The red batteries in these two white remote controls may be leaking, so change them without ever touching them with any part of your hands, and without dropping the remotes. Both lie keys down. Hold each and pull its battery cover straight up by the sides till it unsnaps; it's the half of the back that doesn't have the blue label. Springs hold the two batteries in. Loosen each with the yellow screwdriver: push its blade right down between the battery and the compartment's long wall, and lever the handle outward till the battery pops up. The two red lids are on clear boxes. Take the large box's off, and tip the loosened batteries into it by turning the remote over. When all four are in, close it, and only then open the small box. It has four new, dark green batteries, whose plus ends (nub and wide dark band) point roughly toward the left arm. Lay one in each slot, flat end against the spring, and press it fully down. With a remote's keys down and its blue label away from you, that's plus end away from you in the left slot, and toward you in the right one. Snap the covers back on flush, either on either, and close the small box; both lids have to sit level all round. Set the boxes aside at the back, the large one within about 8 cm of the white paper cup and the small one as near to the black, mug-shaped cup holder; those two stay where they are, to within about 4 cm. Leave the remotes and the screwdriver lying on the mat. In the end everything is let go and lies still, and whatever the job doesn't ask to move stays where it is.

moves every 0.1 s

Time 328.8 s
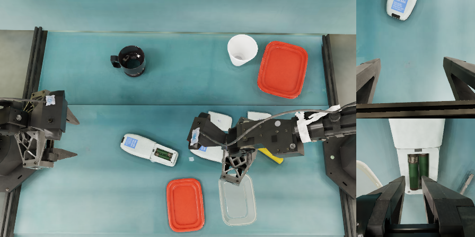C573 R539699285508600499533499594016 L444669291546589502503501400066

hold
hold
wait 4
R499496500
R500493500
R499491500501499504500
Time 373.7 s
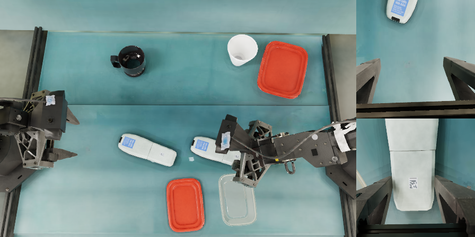C573 R539702287473596510532499595044 L444669291546589502503501400066

R496493500
R496494500
R496494500
R497496500
R497496500
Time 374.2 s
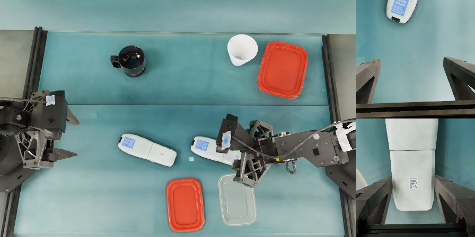C573 R539701287473596510532500595044 L444669291546589502503501400066

R497497500
R498498500
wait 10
R500503500
R500506500
R500507500
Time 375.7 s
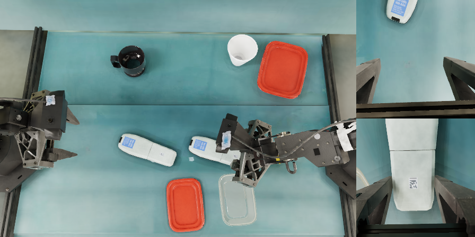C573 R538700287470595509532500595044 L444669291546589502503501400066

R502509500
R504508501500500498515
R504507501500500498515
R505507500500500497514
R504506500
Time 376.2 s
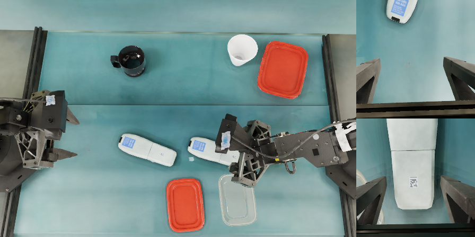C573 R537701286470595509532501595058 L444669291546589502503501400066

R505507500
R504506501
R504505501
R502503500
R502502500
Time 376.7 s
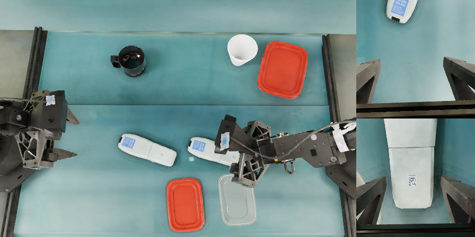C573 R538702286472596509532500595058 L444669291546589502503501400066

R502501501
hold
R501491500
R500482500
R498477500
R497477500
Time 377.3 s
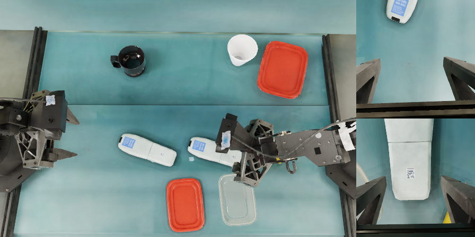C573 R539698287474596510531499595058 L444669291546589502503501400066

R496483500507479500500
R497490500513457498500
R496493500516445497500
R496494499517442497500
R496494499517442497500
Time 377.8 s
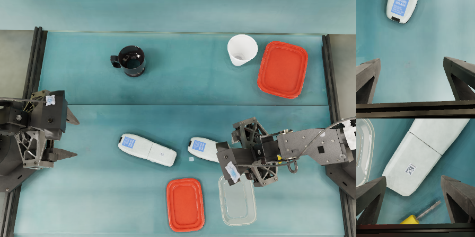C573 R539696287474596510459479589058 L444669291546589502503501400066

R497494498517442497500
R497494498516443497500
R497495498516443496500
R503494484507459497472
R507491469497475498472
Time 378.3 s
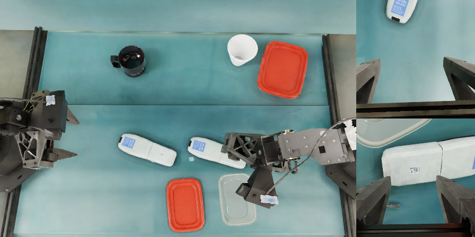C573 R539695285473596507407473524041 L444669291546589502503501400066

R507491472495488499483
R509491469493489499500
R512491465491487498500
R510493472493490499500
R510493474493492499500
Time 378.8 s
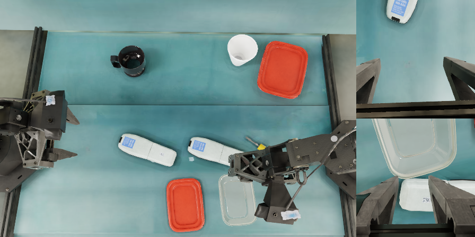C573 R541692272475597493403476509031 L444669291546589502503501400066

R510493474493491498500
R512494474493491498500
R509495481495494499500
R506495484495495500500
R507497485495495499500
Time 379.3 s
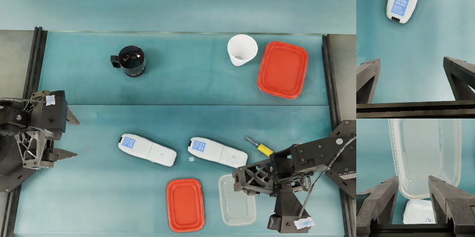C573 R544690264478596482403477499031 L444669291546589502503501400066

R507497485495495499500
R507497487496496499500
R506497489497497499500
R506497489497497499500
R505497489497497500500
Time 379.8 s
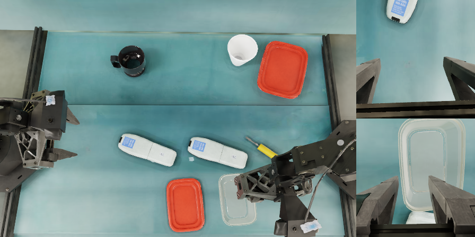C573 R545690260480595477403479494031 L444669291546589502503501400066

R505496489497497500500
R504497492497498500500
R504498494
R503499496
R503499498
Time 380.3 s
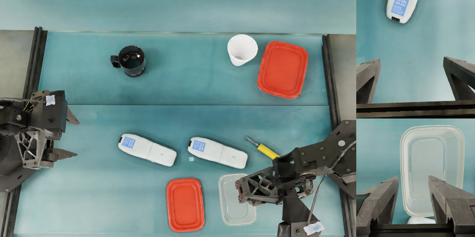C573 R546689258481595475403478492031 L444669291546589502503501400066

R503499498
R503499498
R502499498
R502500499
R502501499
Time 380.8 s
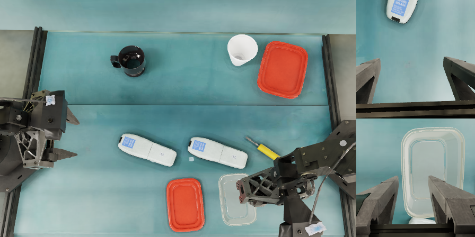C573 R546689258481595474403478493031 L444669291546589502503501400066

hold
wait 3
R504505504505501500500
R506510508510502501500
R508514510513501501500
R508514512514501502500
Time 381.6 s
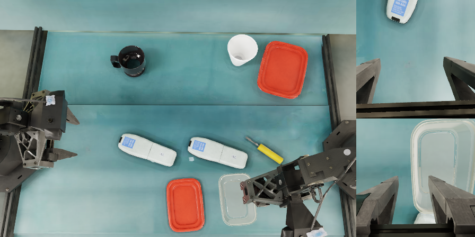C573 R549692260480597485402479493031 L444669291546589502503501400066

R503514508510500502500
R499515503505499501500
R498512502
R497511501
R497511501
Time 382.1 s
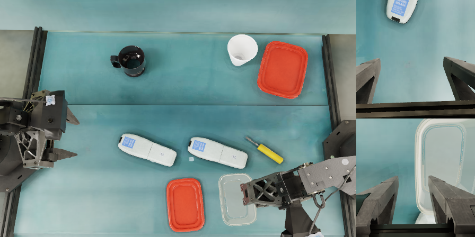C573 R549696261479597490403478491031 L444669291546589502503501400066

R498509501
R498509501
R498510501
R499508501
R498507500
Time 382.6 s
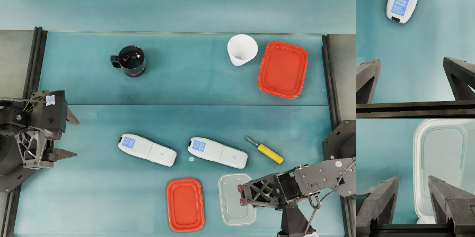C573 R548699260478597491403478491031 L444669291546589502503501400066

R498508500
R498508501
R498506500
R498504500
R498503500
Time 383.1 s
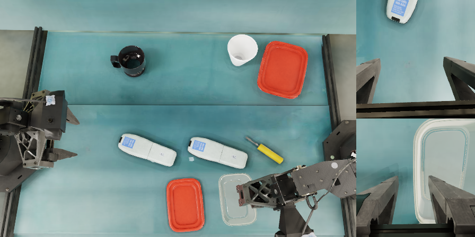C573 R548701260479597491403478491031 L444669291546589502503501400066

R499503500
R498502500
R498502500501500500469
R499501500501500500469
R498500500500500500482
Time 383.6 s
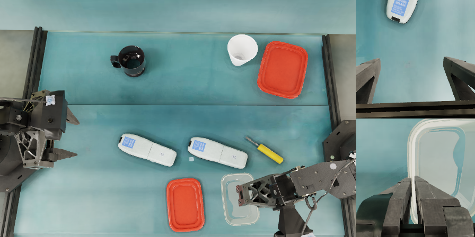C573 R548701261479597492403479491002 L444669291546589502503501400066

hold
hold
hold
hold
hold
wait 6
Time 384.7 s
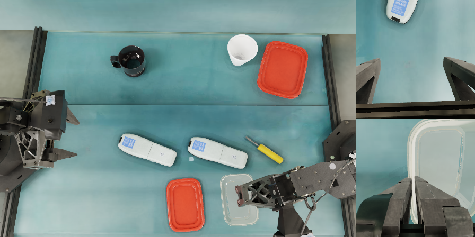C573 R547701260479597491403478491002 L444669291546589502503501400066

R500480500
R500460500
R500458500
R497465500
R497478500
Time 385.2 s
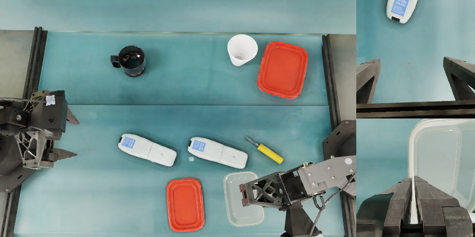C573 R548690260482598491402481490001 L444669291546589502503501400066

R496483500
R490488513500506501500
R482490526500511501500
R479492535501514500500
R478495537501513499500
